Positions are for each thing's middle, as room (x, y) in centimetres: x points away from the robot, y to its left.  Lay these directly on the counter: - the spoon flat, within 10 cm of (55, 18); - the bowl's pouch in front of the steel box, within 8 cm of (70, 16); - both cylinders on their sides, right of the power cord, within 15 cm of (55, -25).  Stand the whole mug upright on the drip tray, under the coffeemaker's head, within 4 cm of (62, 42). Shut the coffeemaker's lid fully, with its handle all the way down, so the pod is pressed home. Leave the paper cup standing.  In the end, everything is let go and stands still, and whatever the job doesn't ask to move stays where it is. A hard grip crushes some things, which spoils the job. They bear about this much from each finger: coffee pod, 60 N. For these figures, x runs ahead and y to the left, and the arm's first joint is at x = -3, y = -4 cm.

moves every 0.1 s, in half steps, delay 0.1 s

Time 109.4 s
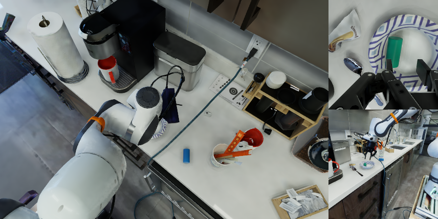C563 R485714349497597526513526404042e447599235

hold
hold
hold
hold
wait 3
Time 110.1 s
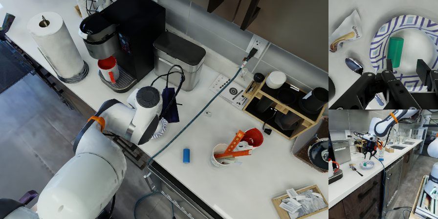C563 R485714349497597526513526404042e447599235

hold
hold
hold
hold
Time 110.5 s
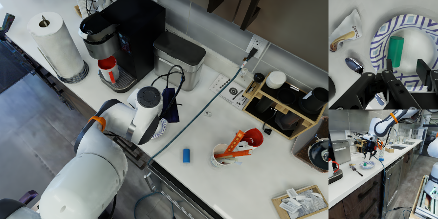C563 R485714349496597526513526404042e447599235

hold
hold
R498528510500510498500
R497550516500518498500
R496554520500518498500
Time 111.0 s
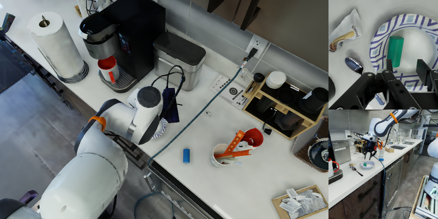C563 R485715349496597525511526404042e448600235

R496558524502514498500
R498554524502510498500
R502548523503510496500
R504542523503508496500
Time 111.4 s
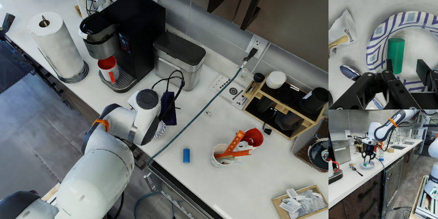C563 R484723351497597524506525403042e452602238

R504534521503506496500
R504528521503506496500
R505524519505504497500
R505522519505504495500
